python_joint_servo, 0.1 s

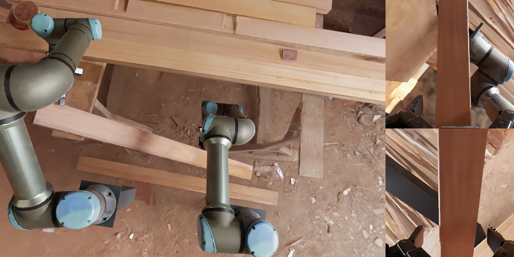R joints 95 22 39 -70 -97 52, 326 -170 292, -97 -19 -16, 1 62 -78, 88. L joints 102 -41 78 -47 -89 -126, 346 515 836, -97 -18 -15, -1 -62 79, 88. Camera 144 22 1863, 20 -4 -98, 16 -98 8
right.servo_j([1.650, 0.388, 0.672, -1.230, -1.693, 0.915])
right.gripper.move(0.088)
left.servo_j([1.772, -0.718, 1.368, -0.819, -1.546, -2.206])
left.gripper.move(0.088)

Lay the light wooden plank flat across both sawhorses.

right.servo_j([1.650, 0.378, 0.693, -1.245, -1.691, 0.915])
left.servo_j([1.773, -0.729, 1.384, -0.828, -1.543, -2.204])
